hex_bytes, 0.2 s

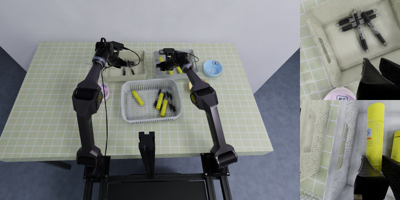R 71 856 701, -31 88 36, 94 24 24, 24. L -199 765 654, 5 94 34, 94 6 -33, 23. Camera 894, -2 87 48, 100 2 0

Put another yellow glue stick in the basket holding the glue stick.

7FC804812800800800DD6800800800800800800C51
